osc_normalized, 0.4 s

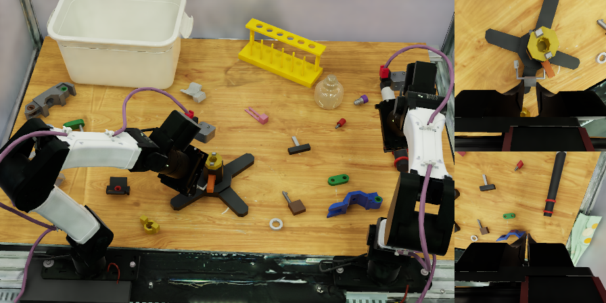R 239 -327 156, 56 9 -82, 17 -99 1, 0. L 190 110 56, 46 -35 -82, -54 -84 6, 25. Camera -668 0 1199, 64 2 -77, 3 -100 0

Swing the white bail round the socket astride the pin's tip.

[0.000, 0.000, 0.000, 0.000, 0.000, 0.000, 1.00, 0.077, 0.017, 0.001, 0.000, -0.011, -0.364, 1.00]
